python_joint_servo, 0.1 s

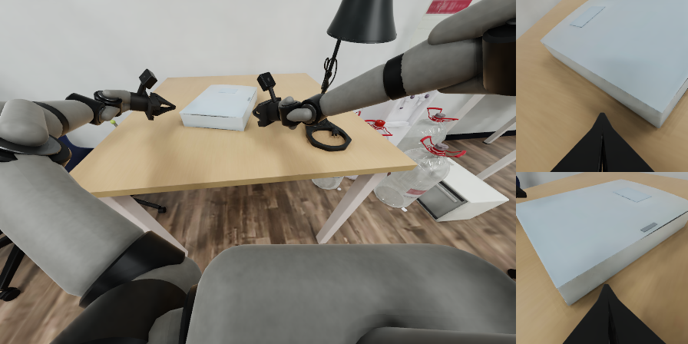R joints -100 19 -108 -80 111 -16 -1, 608 68 61, 68 64 -35, 69 -72 1, 0. L joints 49 144 38 -64 108 -24 -61, 660 391 61, 65 -63 -43, -76 -55 -34, 0. Torso joints 360. Base. Camera 63 59 313, 69 0 -72, 0 -100 0
right.servo_j([-1.750, 0.331, -1.877, -1.395, 1.937, -0.277, -0.022])
right.gripper.move(0.000)
left.servo_j([0.859, 2.521, 0.672, -1.115, 1.880, -0.424, -1.056])
left.gripper.move(0.000)
torso.move(0.360)
base.move(0.000, 0.000, 0.000)

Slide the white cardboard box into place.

right.servo_j([-1.736, 0.319, -1.870, -1.371, 1.935, -0.273, -0.031])
left.servo_j([0.869, 2.534, 0.673, -1.111, 1.908, -0.424, -1.056])
